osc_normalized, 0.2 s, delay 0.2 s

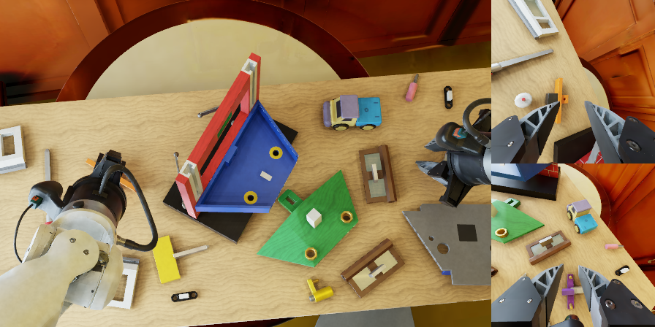R 370 -304 123, 35 35 -87, 83 -55 11, 25. L 397 181 148, 68 -5 -73, 63 -47 62, 41. Camera 110 14 1064, 29 -4 -96, -12 -99 0

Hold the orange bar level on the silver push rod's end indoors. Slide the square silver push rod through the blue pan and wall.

[-0.033, -0.013, 0.007, 0.047, 0.018, -0.487, 0.37, 0.002, 0.005, -0.003, -0.192, 0.240, 0.381, -0.04]
